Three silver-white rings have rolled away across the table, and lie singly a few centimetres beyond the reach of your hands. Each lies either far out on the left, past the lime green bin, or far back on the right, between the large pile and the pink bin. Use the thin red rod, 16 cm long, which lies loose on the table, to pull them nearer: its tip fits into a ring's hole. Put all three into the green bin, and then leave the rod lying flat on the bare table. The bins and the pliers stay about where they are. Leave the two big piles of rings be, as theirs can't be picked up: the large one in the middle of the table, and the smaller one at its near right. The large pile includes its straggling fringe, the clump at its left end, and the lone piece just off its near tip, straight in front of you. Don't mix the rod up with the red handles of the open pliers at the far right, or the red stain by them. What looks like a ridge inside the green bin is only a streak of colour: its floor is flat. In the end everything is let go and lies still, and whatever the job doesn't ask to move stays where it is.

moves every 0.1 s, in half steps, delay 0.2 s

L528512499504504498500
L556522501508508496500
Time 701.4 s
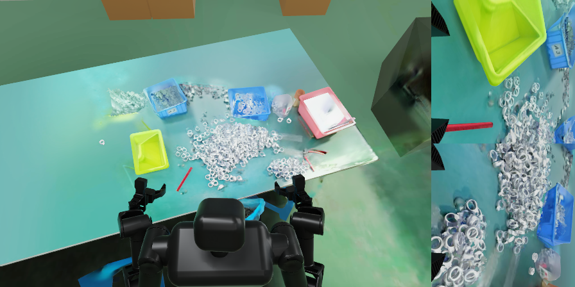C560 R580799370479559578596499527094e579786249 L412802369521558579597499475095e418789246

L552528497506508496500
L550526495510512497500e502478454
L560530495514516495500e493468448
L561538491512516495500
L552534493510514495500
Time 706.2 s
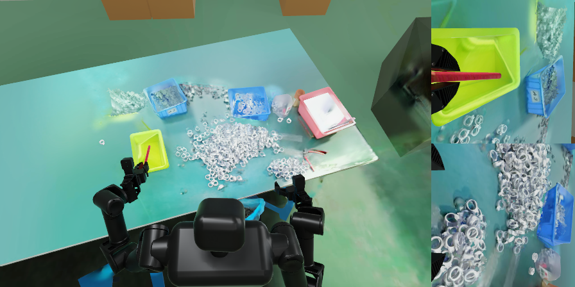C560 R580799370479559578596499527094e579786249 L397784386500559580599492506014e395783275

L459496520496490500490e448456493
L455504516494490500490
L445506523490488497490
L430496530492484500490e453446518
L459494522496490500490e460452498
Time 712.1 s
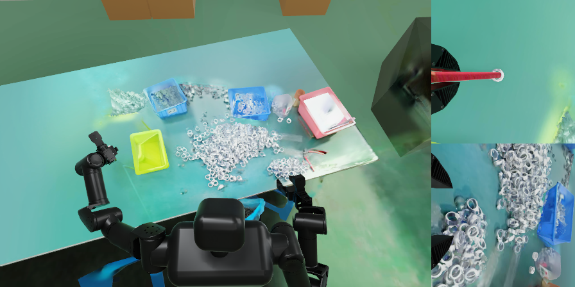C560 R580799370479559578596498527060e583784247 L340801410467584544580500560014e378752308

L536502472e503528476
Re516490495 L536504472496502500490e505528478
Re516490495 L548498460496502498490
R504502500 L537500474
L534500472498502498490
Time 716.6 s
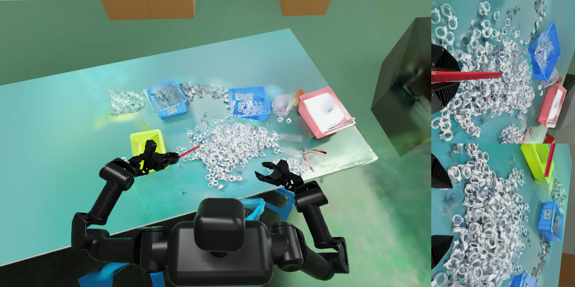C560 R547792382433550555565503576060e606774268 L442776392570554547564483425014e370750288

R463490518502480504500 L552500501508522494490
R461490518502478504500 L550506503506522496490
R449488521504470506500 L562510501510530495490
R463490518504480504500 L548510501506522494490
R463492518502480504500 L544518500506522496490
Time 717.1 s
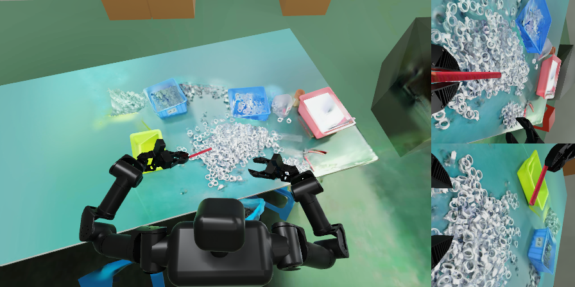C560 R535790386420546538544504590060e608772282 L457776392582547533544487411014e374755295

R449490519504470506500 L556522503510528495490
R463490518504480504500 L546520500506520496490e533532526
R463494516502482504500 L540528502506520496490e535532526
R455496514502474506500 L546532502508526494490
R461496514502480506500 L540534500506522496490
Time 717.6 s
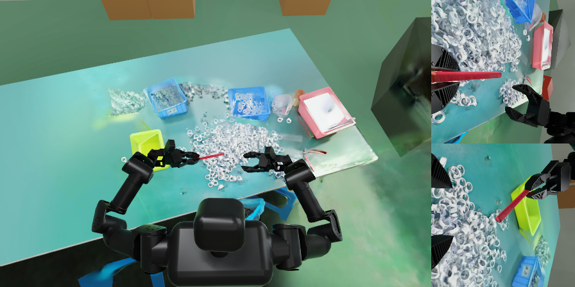C560 R525788389412543523526502597060e605772295 L469780392588542520525492404014e381762302

R467498514502484506500 L532526502506516496490
R465500510502482506500 L528524501504516496490
R468500508502484504500 L526524499502514498490
R476500509502486504500 L520518503504510498490
R488498507500492504500 L512510501502506500490
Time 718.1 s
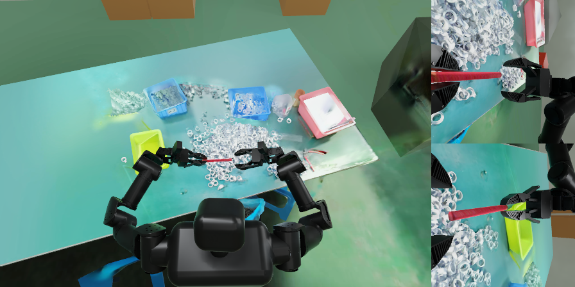C560 R515788391408539505506501600060e598773307 L479787392593538505506498400014e389768309

R492500506 L504508500
R490500503
R488504501
R490502503
R490502503
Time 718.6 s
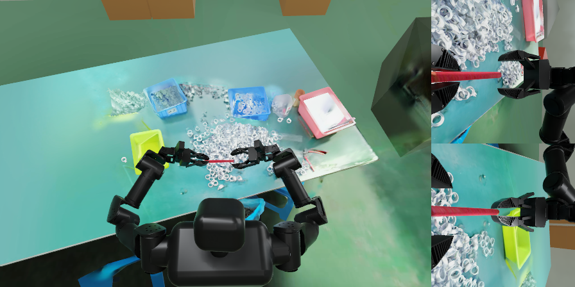C560 R510789392408538498498500600060e594773311 L481789392593537501501500400014e392769311

R490502503
R494502504500500502500
R498500504
R500496502
R502496502
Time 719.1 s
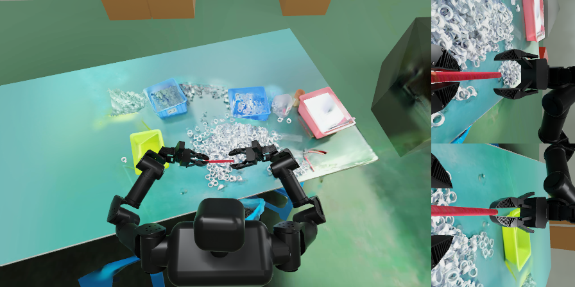C560 R507790392408538498498500600060e593774312 L481789392593537501501500400014e392769311

R502496502
hold
hold
hold
hold
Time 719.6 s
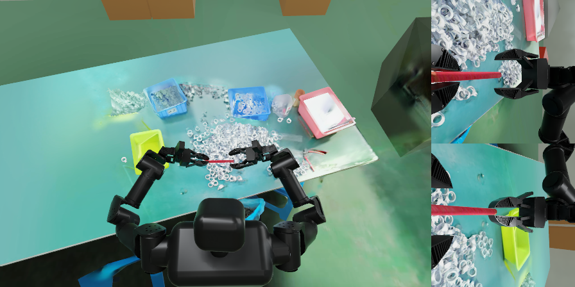C560 R507790392407537498498500600060e593774312 L481789392593538501501500400014e392769311

R504504498500500500460
R506508496500498500460
R506508496500498500460
R504506498500500500466
R502504498500500500478
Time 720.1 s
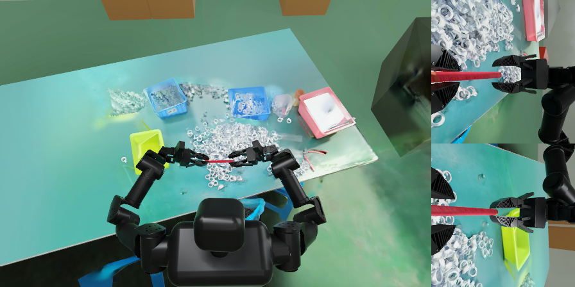C560 R508790392407537498497500600027e593774312 L481789392593538501501500400014e392769311

R500502500500500500486
R500500500500500500486
R500500500500500500486
hold
L500498500500500498540
L500498500500500498540
L500500500500500500540
L500502500500500500523
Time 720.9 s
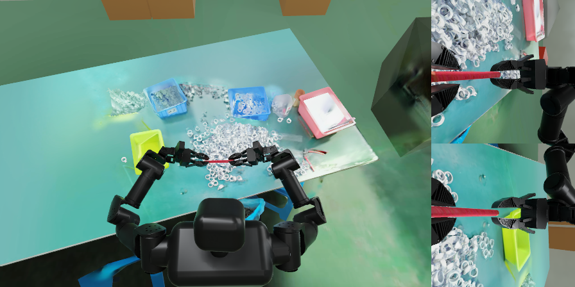C560 R508791392407537498497500600014e593774311 L481789392593537501501500400028e392769311

L500502500500500500510
hold
hold
hold
hold
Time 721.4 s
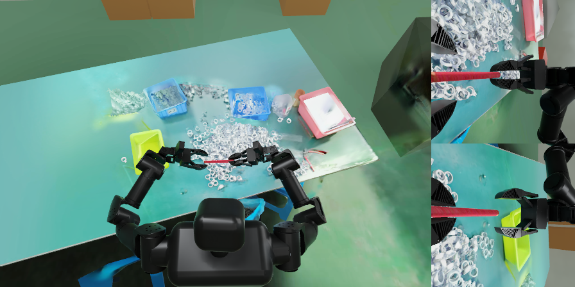C560 R508791392407537498497500600014e594774311 L481789392593537501501500400059e392768311

R516490505496506500490 L472492499
R533482512494512498490 L444482499
R537478514496512496490 L434478504
R534486510494516496490 L436478503
R534492510492520496490 L432478500
R538496510492522496490 L428476502
R538496510492522496490 L430476502
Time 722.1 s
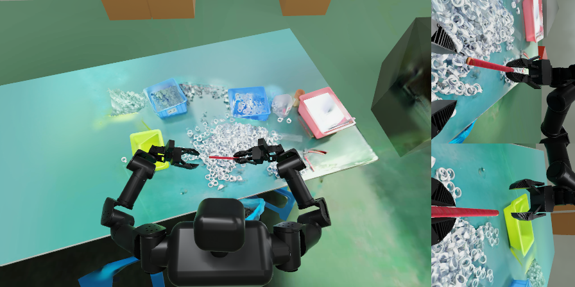C560 R515788394408539505507505600014e597772309 L470786391593537500500500400059e387765308

R538496508492522496490 L430476502
R538496510492522496490 L430476502
R545498512490528495490 L432478502e490492491
R553498515488532493490 L434478502e492492494
R559498517488534493490 L460486504
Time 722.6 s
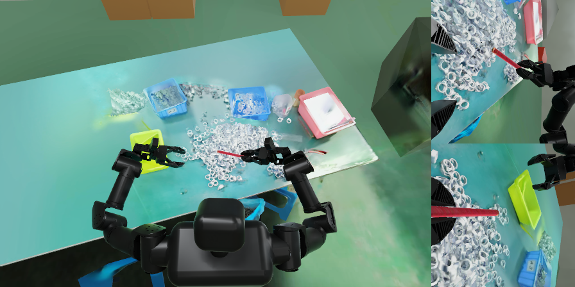C560 R526787398413544522531513594014e602771304 L450779391593537500500500400059e381760305

R559496519488534493490 L486494503
R557498519488534493490 L500496500
R557496523490534495490 L500496500
R559496525490534495490 L500496502
R559496527490534493490 L500496502
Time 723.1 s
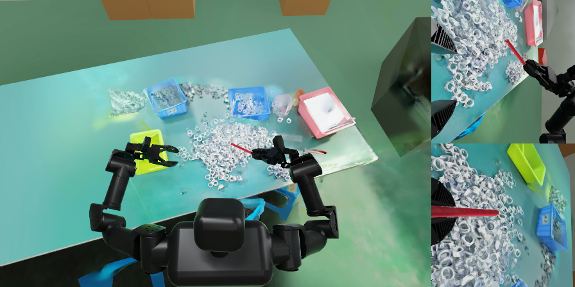C560 R542788403427553543560520578014e603772301 L444778391593537501501499400059e380759304

R558492533492534494490
R558492535492534494490
R562494539492534494490
R562494541492534492490
R537494528496520496490
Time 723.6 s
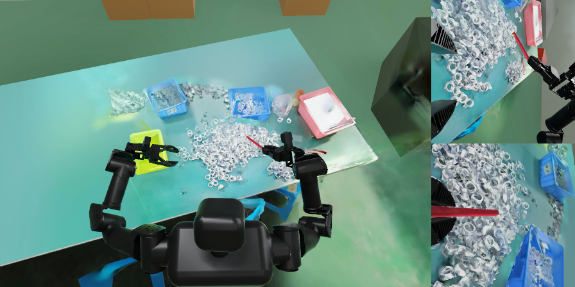C560 R558788411446562558582522553014e598774305 L444777391593537501501500400059e380759304

R535492528496518496490
R552498537492528492490
R550496533494522494490
R542500532494520496490
R550502541492526492490
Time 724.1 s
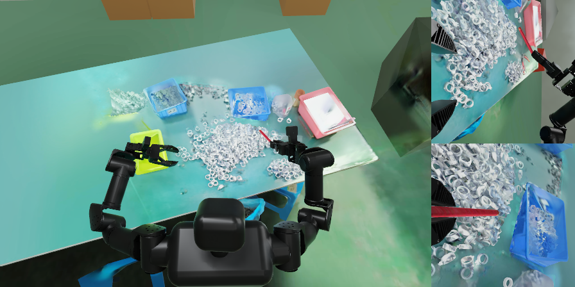C560 R570787419465568564593519531014e597770313 L444777391593537501501500400059e380759304

R542498534494520494490
R540498534494520494490
R548502543493526490490
R538500536494520494490
R536506536494520494490
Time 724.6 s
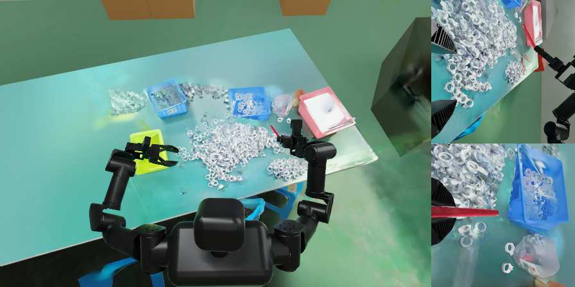C560 R582788428484574566599514510014e596764320 L444777391593537501501500400059e380759304

R550512543491526489490e488466537
R532508536492520494490e499464528
R534512530494518494490
R535518528494518494490
R527516525494516494490 Le494490500
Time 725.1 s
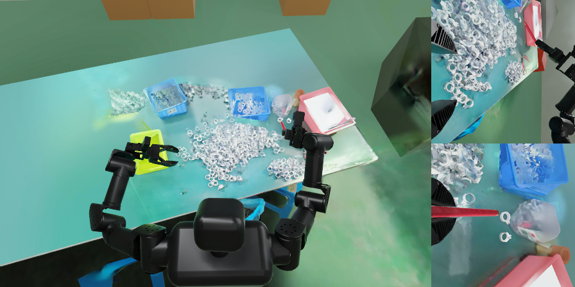C560 R591790437499578563599508491014e593758328 L444777391593537501501500400059e380759304

R521512521496514494490 Le494490500
R513506513498508498490e506480508
R508508508498506498490e512480503
R518512507496506494490
R508514506
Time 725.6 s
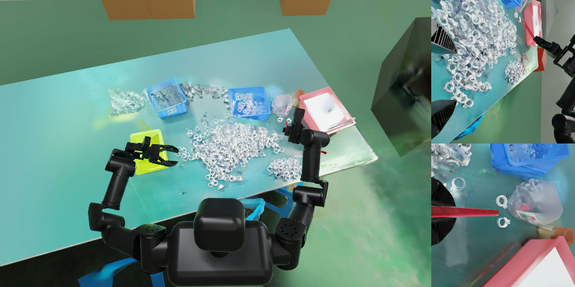C560 R597794443511580559597503478014e591754333 L444777391593537501501500400059e380758304

R508508506500504498490
R508508506
R506510506498504500490
R506510504
R504504506e508488500
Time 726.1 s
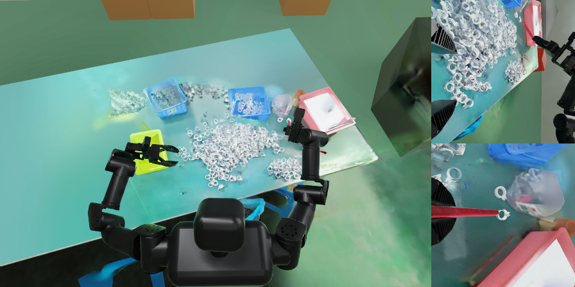C560 R600797444515581557597501474014e591752334 L444777391593537501501500400059e380758304

R504502502e508492498
R508500498
hold
hold
hold
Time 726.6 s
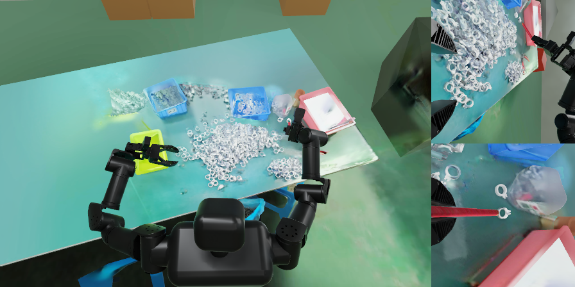C560 R600798445515581557596501474014e591750334 L444777391593537501501500400059e380758304

R507498522498500498490
R510498543496500500490
R508498544
R512506537496502500490
R509518519
R504514504
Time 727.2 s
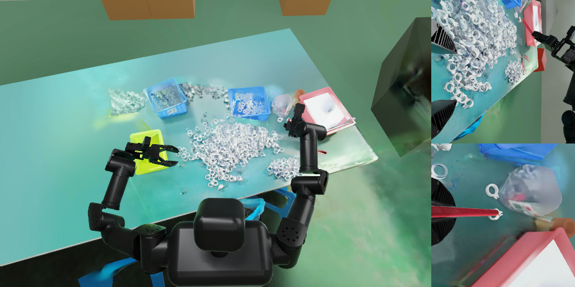C560 R602799452515582555597500474014e587741341 L444777391593537501501500400059e380758304

R504518498
R500516500
R497508480
R498502462498502502490
R501498444496502502490
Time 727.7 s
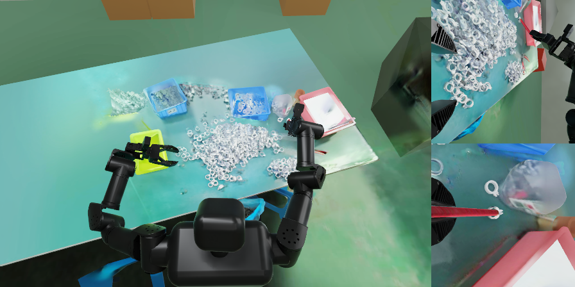C560 R602802453515583554596500473014e584739343 L444777391593537501501500400059e380758304

R496494434
R498496456
R500498454498502502490
R495494440
R498498454498500502490
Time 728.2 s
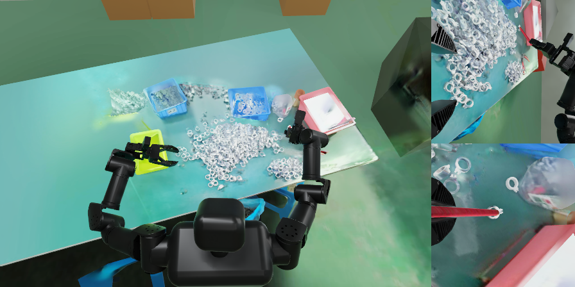C560 R602802441515584552596500472014e592751334 L444777391593537501501500400059e380758304

R501498452496502502490e522522467
R497494438e526526457
R505502452
R501502452496502500490
R497494438
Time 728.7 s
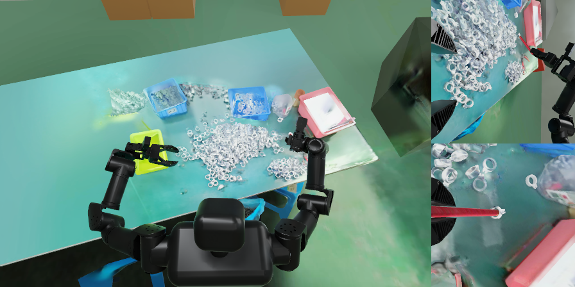C560 R600800426515586549596500470014e597759324 L444777391593537501501500400059e380758304

R498500454498500502490e536506458
R499502452496500502490e549494451
R503498434494502498490
R499504450
R500500460498502500490
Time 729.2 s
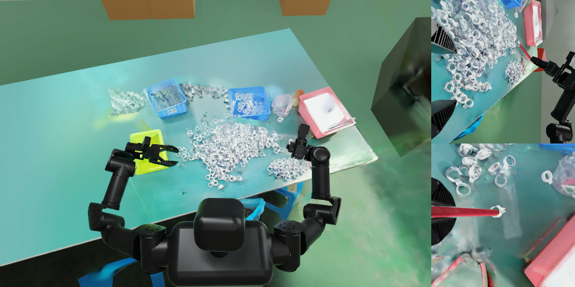C560 R600799412514588546595501469014e603762314 L444777391593537501501500400059e380758304

R498496454e545480450
R502488468e550464463
R503478486
R491472526
R487468555502496500490e499460548
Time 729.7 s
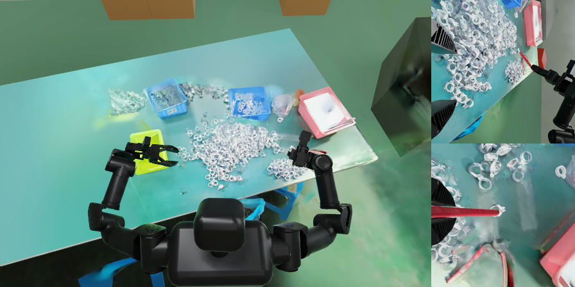C560 R599798402515588544595500468014e611760305 L444777391593537501501500400059e380758304

R490480544e508458530
R498490544504498496490
R489500559504496498490
R478500571504494500490
R488496543
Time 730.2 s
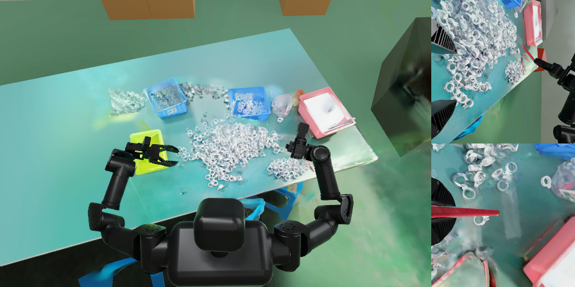C560 R597793413514587546596500471014e610754313 L444777391593537501501500400059e380758304

R488496541504496500490e487482527
R487502559506496500490e478478539
R482500571504496498490
R488500543
R490498538502498500490
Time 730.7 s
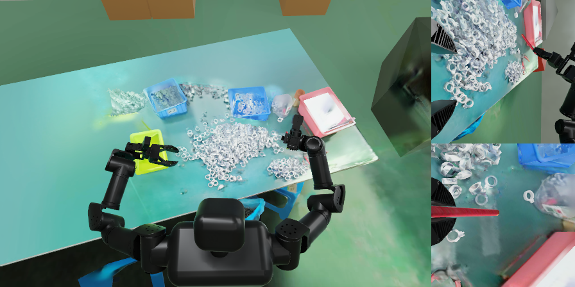C560 R593794428513585550597500475014e603751324 L444777391593537501501500400059e380758304

R492502544504496500490
R486500543
R492500536502498500490
R493500528502498498490
R497498516
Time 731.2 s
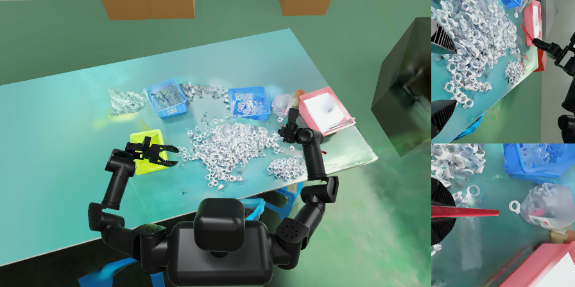C560 R590794438512584553598500478014e597747332 L444777391593537501501500400059e380758304

R495502514
R497506516502500500490
R495506514
R499504512
R497504512
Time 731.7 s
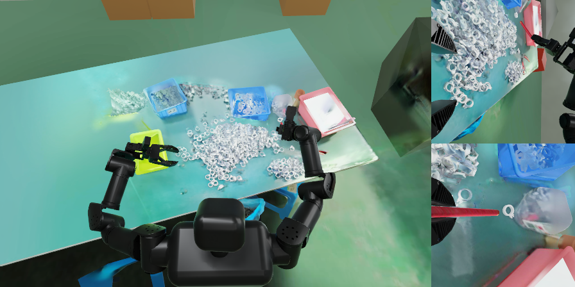C560 R589795443512583554598500479014e594745335 L444777391593537501501500400059e380758304

R497504512502498500490
R497504512
R500502506
hold
hold
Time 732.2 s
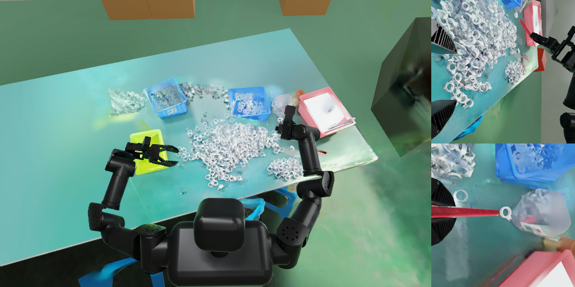C560 R588796446512583555598499480014e592743337 L444777391593537501501500400059e380758304

hold
R505502526
R509506549
R511508551
R514514543
R511518521
